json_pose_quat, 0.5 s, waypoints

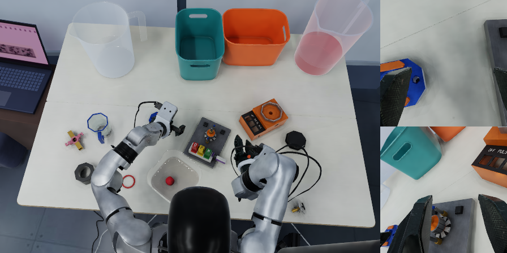R 333 -145 119, 96 10 -26, -9 -78 -62, 42. L 406 83 78, 60 -37 -71, -48 -87 4, 73. Camera -16 21 990, 41 1 -91, 5 -100 1
{"right": {"position": [0.333, -0.145, 0.119], "rotation": [0.238, -0.759, 0.236, -0.558], "gripper": 0.042}, "left": {"position": [0.406, 0.083, 0.078], "rotation": [0.114, 0.899, -0.223, 0.360], "gripper": 0.073}}

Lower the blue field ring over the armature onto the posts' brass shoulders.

{"left": {"position": [0.414, 0.146, 0.057], "rotation": [0.052, 0.930, -0.137, 0.338], "gripper": 0.082}}
